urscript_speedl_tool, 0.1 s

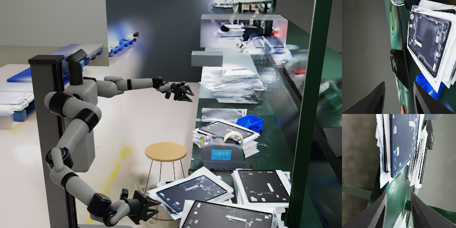R -51 794 1204, 78 33 53, 27 -94 19, 30. L 109 639 2006, 73 26 -64, -19 97 17, 35. Base. Camera 861, 0 34 94, 100 0 0

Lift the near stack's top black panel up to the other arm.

speedl(in_tool([0.000, 0.000, 0.000, 0.00, 0.00, 0.00]), a=5) # right
rq_move(172) # right
speedl(in_tool([0.000, 0.000, 0.000, 0.00, 0.00, 0.00]), a=5) # left
rq_move(154) # left
set_base([0.044, -0.016, 0.01])
